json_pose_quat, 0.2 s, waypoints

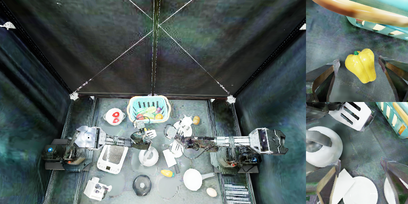R 80 -86 126, 25 63 -73, 91 -41 -4, 68. L 152 60 27, 58 14 -80, 34 -94 8, 68. Camera -170 9 1127, 45 -1 -89, 2 -100 2
{"right": {"position": [0.080, -0.086, 0.126], "rotation": [0.213, -0.784, -0.501, -0.297], "gripper": 0.068}, "left": {"position": [0.152, 0.060, 0.027], "rotation": [0.015, -0.933, -0.177, -0.314], "gripper": 0.068}}

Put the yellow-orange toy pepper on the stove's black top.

{"right": {"position": [0.081, -0.086, 0.126], "rotation": [0.214, -0.784, -0.501, -0.298]}, "left": {"position": [0.154, 0.060, 0.027], "rotation": [0.015, -0.931, -0.184, -0.314]}}
